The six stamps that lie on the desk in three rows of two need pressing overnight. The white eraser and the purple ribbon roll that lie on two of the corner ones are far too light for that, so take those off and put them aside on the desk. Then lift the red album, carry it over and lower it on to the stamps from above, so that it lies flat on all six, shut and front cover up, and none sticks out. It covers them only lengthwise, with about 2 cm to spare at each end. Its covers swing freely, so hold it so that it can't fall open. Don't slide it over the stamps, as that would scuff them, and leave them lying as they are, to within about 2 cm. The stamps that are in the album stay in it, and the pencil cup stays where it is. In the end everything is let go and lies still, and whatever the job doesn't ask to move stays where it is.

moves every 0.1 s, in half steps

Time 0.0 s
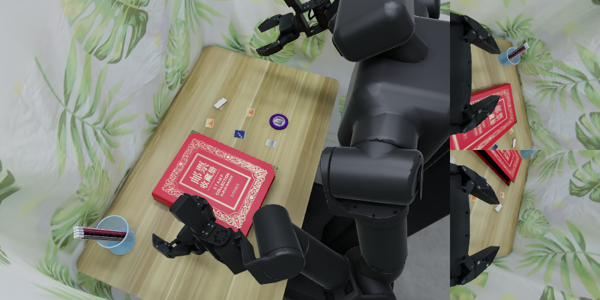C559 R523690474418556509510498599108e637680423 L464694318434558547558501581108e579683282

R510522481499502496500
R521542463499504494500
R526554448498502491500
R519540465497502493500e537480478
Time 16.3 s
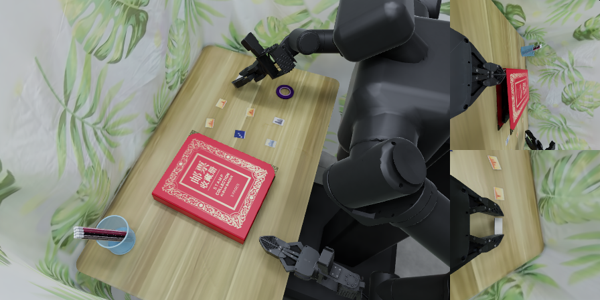C559 R513736475445577533552501586053e628669457 L527730313415517550551500586000e617654276

R526500535500494498490 L492544513
R516498521 L494528509
R508508512e508496499 L495510503e480506478
R504518503e503504492 Le479496468
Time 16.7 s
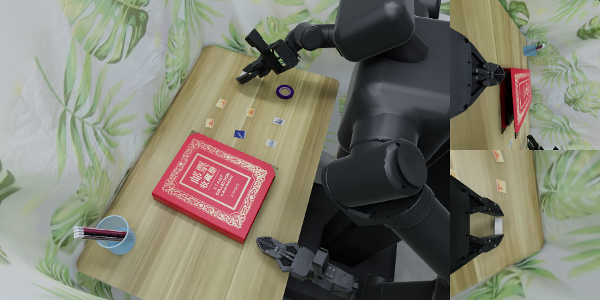C559 R516737479445577532550500587053e631666459 L525735314415517550551500586000e612658273

R502520500500500502490 L503500505
R500516500 L503500505
R501516496
R500512498 Le486496479
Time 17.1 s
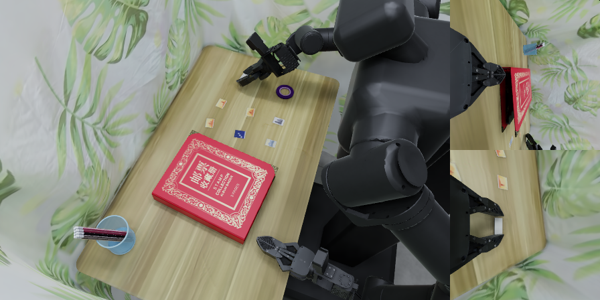C559 R517740480444577532550499587053e632667458 L526735315415517550551500586000e611658271

R500510498 Le482496474
R500510500498498500490 L501502504
R498510498
R498504500
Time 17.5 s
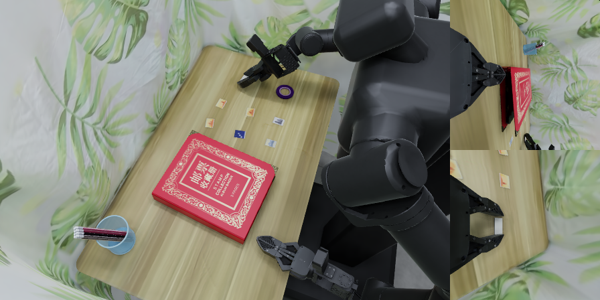C559 R517742480445577531549500587053e632667458 L526735315416517551552500586000e609658269

R496498499
R496498499
R496498499
R496498499
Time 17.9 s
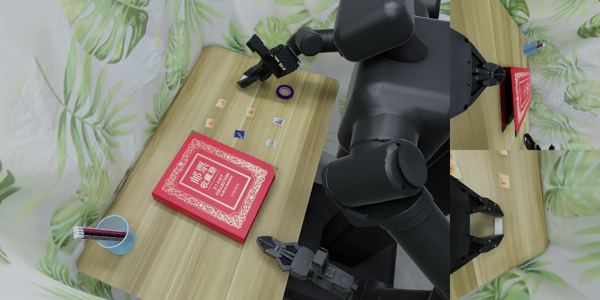C559 R517742480444577531549500587053e632667458 L526735315416517551552500586000e609658268

R496498499
hold
hold
hold
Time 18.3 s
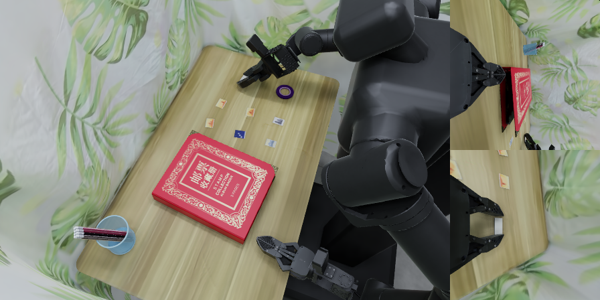C559 R517742480444577531549500587053e632667458 L526735315416517551551500586000e608658268

hold
hold
R500500500500500500517 L489502506
R500500500500500500517 L477506514
R500472488500500500514 L472504517
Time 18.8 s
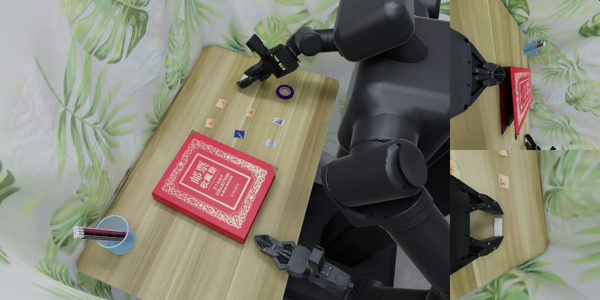C559 R517741479445577531549500587065e632667459 L523736316416517551552500586000e607659268

R499446473500500502505 L475504516
R498448475 L482504511e484504489
R513474460503494507493 L482502511e482504487
R525490442506490511493 L483504513
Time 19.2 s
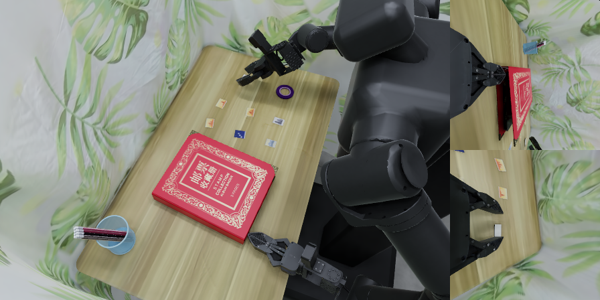C559 R517732474440573532547500588065e636665458 L519737318415517551551500586000e605661267

R534502423504488511495 L481504513
R537506419502488511491 L482498509
R537506421500488512492 L486490508
R539508422500490510494e553488457 L489488506
